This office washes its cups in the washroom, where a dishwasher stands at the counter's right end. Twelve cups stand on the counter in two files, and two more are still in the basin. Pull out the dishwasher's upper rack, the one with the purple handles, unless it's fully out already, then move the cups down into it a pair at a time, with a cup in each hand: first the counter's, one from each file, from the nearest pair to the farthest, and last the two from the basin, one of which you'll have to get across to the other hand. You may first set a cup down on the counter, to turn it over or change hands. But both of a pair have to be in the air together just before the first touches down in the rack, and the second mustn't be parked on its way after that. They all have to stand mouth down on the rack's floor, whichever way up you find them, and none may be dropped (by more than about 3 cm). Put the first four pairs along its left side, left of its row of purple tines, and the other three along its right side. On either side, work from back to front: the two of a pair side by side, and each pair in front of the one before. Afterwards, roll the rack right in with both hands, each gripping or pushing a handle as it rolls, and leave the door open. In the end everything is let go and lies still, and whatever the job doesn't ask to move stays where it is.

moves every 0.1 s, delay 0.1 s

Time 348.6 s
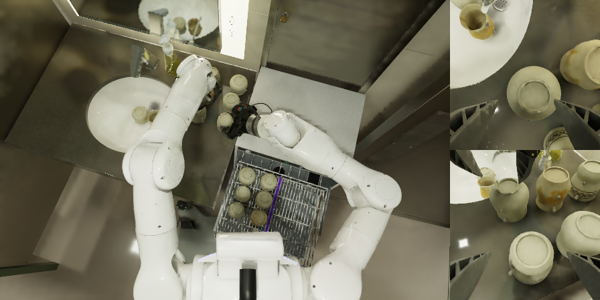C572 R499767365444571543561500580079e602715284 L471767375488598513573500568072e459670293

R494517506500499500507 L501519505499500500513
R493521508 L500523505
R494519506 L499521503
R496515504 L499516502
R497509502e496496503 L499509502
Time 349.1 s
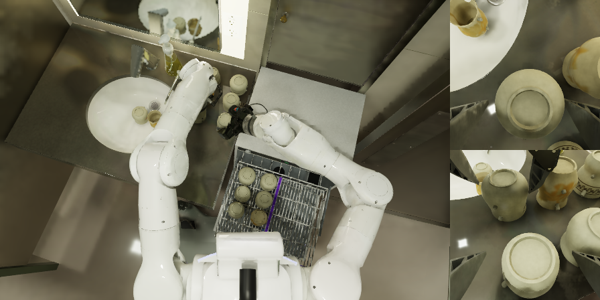C572 R496775369443571543560500580085e598716286 L471776377488599512573500568085e461675296

R498506501e498494503 L500505501
R501501502
hold
hold
hold
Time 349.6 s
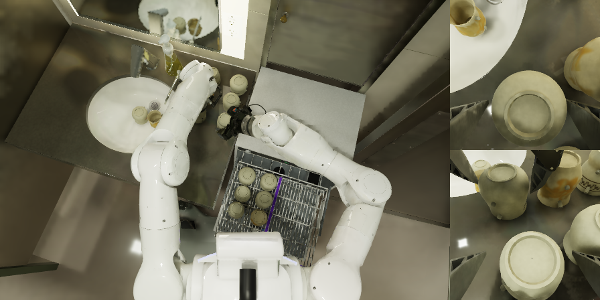C572 R496777369443571542560500580085e598716287 L471777377488599512573500568085e461676296

R500500501500501500492 L498500499501500500492
R500500501500501500492 L497499498501499500492
R499500500500500500484 L497499497500499500484
R499500499500500500484 L499500499499500500484
R499499499500500500484 L500499499499500500484
R500498499500500500484 L500498499500500500484
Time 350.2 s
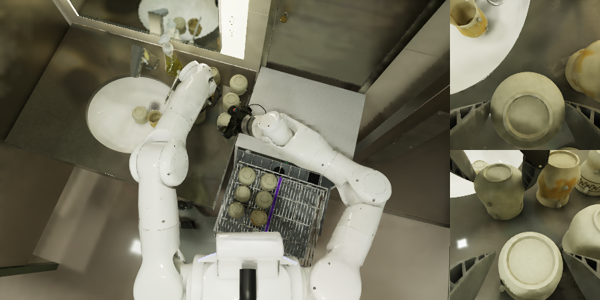C572 R496777369444571543560500580061e598715287 L470777377488598512573500568072e460675296

R501492499500500500484 L501492499500500500492
R502486500500500500484 L500485500500500500492
R502475501501500500484 L500475501500500500492
R502468500501500500492 L501468501
R504466499500500500492 L502469501500496494490
